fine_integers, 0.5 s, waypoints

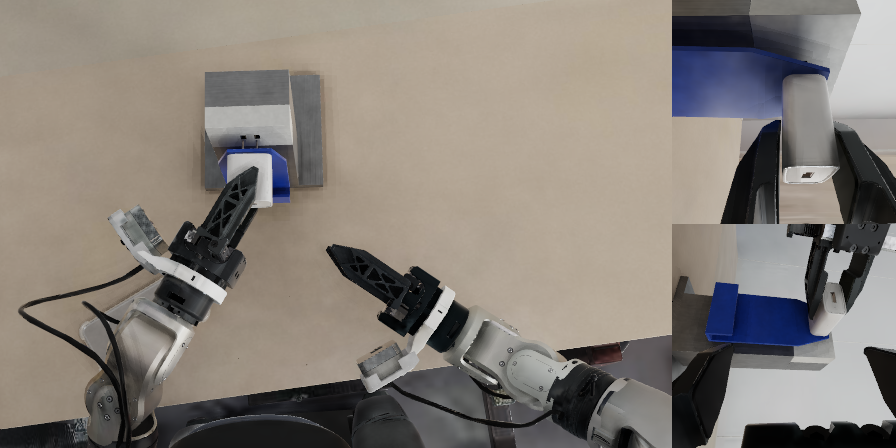R 254 -50 122, 59 80 11, -19 1 98, 80. L 315 28 171, 85 -53 0, 0 -1 100, 23. Camera 81 -36 935, 24 -1 -97, -6 -100 0
25423,-4969,12196,4239,17315,18323,8013,31493,2794,17055,14277,7908,7947,2317

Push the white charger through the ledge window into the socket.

25423,-4964,12197,4240,17314,18324,8034,32688,2914,16977,14335,7950,8065,0
